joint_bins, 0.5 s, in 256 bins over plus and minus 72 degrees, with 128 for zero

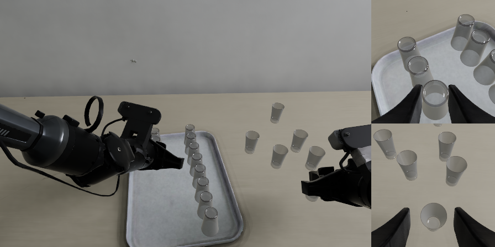R joints 2 87 -16 -2 -23 1, 310 -280 88, 75 6 -66, 8 -100 0, 45. L joints -40 115 -55 -52 -20 39, 407 52 65, 72 -22 -65, -33 -94 -4, 25. Camera 6 -21 462, 78 1 -63, 0 -100 -2

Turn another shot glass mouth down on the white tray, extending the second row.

127 150 129 129 105 127 101 129 133 131 151 119 103 55
